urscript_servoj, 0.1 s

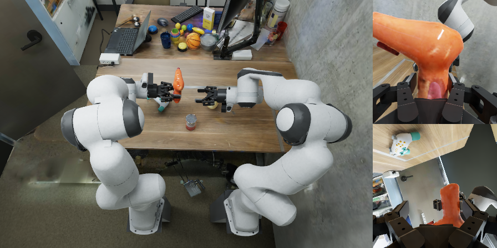R joints -48 21 52 -132 83 118 8, 520 -11 252, 13 97 -18, -94 18 30, 85. L joints 11 11 -1 -130 -78 95 84, 511 96 287, 7 -98 -19, -97 -11 21, 49. Camera -125 44 1156, 46 0 -89, 1 -100 1
servoj([-0.8409, 0.3738, 0.9070, -2.3114, 1.4402, 2.0609, 0.1402]) # right
rq_move(1) # right
servoj([0.1862, 0.1880, -0.0162, -2.2715, -1.3694, 1.6565, 1.4636]) # left
rq_move(108) # left

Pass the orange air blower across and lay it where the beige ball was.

servoj([-0.8919, 0.3307, 0.9163, -2.3836, 1.4551, 1.9710, 0.0728]) # right
rq_move(0) # right
servoj([0.1767, 0.2061, -0.0335, -2.3091, -1.4375, 1.6550, 1.4762]) # left
rq_move(228) # left
